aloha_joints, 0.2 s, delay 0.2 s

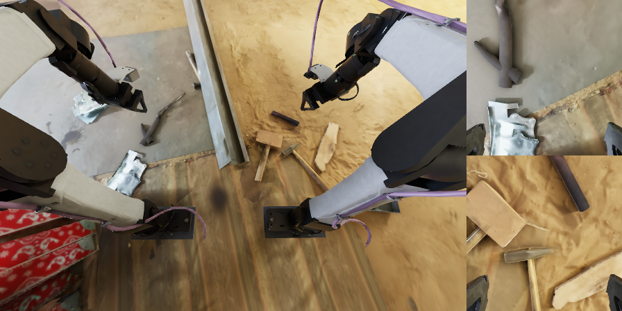R joints -13 111 95 -66 -5 -40, 395 -303 246, 15 6 -99, 47 -88 2, 83. L joints 17 109 94 -69 4 33, 367 332 254, 12 -4 -99, -27 -96 1, 82. Camera 61 -4 655, 31 -2 -95, -1 -100 2
[0.303, 1.899, 1.635, -1.208, 0.071, 0.573, 0.92, -0.222, 1.945, 1.661, -1.153, -0.092, -0.703, 0.92]

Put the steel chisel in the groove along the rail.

[0.327, 2.144, 1.771, -1.159, 0.032, 0.657, 0.80, -0.207, 2.237, 1.891, -1.176, -0.054, -0.935, 0.79]
